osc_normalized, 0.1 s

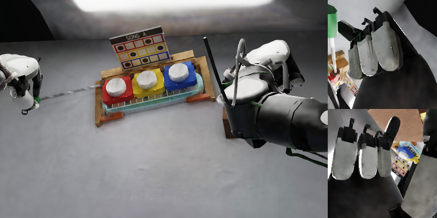R 445 -188 122, -1 26 -97, -100 -6 0, 39, tips 38 107 70, 42 41 77, 22 76 5, 36 77 -8, 48 76 -26. L 508 378 48, 9 -40 -91, 97 23 0, 14, tips 37 -87 63, 37 -44 65, 23 -70 6, 37 -68 -8, 51 -65 -21. Camera 6 -211 719, 56 29 -77, 20 -96 -22

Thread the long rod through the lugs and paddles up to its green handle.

[0.000, 0.000, 0.000, 0.000, 0.000, 0.000, 0.04, 0.000, 0.000, 0.000, 0.000, 0.000, 0.000, 0.000, 0.000, 0.000, 0.000, 0.000, 0.000, 0.000, 0.000, 0.000, 0.007, -0.015, 0.004, 0.000, 0.000, 0.000, 0.85, 0.000, 0.000, 0.000, 0.000, 0.000, 0.000, 0.000, 0.000, 0.000, 0.000, 0.000, 0.000, 0.000, 0.000, 0.000]
